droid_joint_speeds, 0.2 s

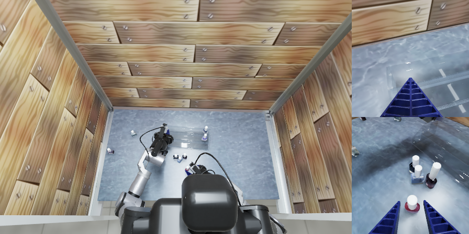R joints 1 -32 41 -129 -14 47 -88, 295 0 80, 54 60 -59, 74 -67 0, 41. L joints -22 21 -18 -92 13 39 77, 546 126 86, 81 -27 -51, -32 -95 0, 0. Camera 34 55 1302, 45 1 -89, -1 -100 -2

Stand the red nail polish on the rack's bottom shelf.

[-0.08, 0.10, 0.04, 0.24, 0.01, -0.11, -0.03, 0.63, 0.00, 0.00, 0.00, 0.00, 0.00, 0.00, 0.00, 1.00]
